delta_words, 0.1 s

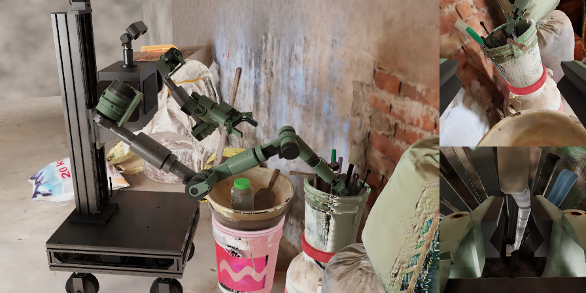R 431 679 1418, 66 71 26, 28 10 -96, 19. L 122 561 1735, 68 27 -68, -73 35 -59, 74. Camera 1384, 0 34 94, 100 0 0

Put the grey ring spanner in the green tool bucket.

R left 3 up 3 near 1 tipaway 0 open 2 L right 0 tipaway 0 open 1
